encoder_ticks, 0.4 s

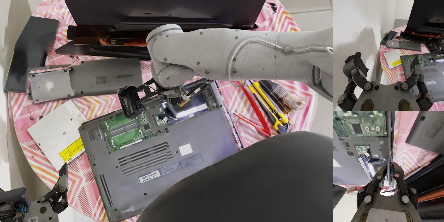R joints -10 -68 -11 -74 -23 -27 67, 424 -88 29, -3 3 -100, 100 -7 -3, 8. L joints 128 -66 -90 -135 73 8 -12, 351 241 201, 95 -14 -28, -15 -99 -1, 121. Camera 183 31 1008, 20 -9 -97, -42 -91 0
1932,1270,1928,1210,1787,1741,2815,8,3500,1294,1029,507,2882,2137,1915,121

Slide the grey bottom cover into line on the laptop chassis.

1949,1275,1904,1218,1796,1732,2794,0,3500,1294,1029,507,2882,2137,1915,121
